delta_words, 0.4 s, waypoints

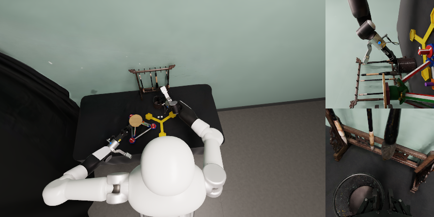R -33 1180 672, -40 62 68, 86 1 50, 21. L -267 1082 378, 62 -1 79, -2 100 3, 18. Camera 1267, -2 90 44, 100 2 0

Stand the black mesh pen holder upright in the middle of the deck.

R right 0 L left 8 down 2 near 12 tipnear 1 open 1
